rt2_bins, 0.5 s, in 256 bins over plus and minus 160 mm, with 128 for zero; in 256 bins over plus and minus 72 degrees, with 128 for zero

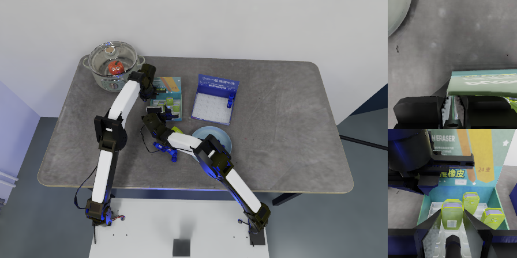R 496 114 70, 94 4 -33, 5 -100 2, 31. L 561 172 59, 34 0 -94, 3 -100 1, 2. Camera -106 -33 981, 47 -1 -88, 2 -100 2

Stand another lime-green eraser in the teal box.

0 129 128 116 127 128 129 201 128 128 128 128 128 128 254
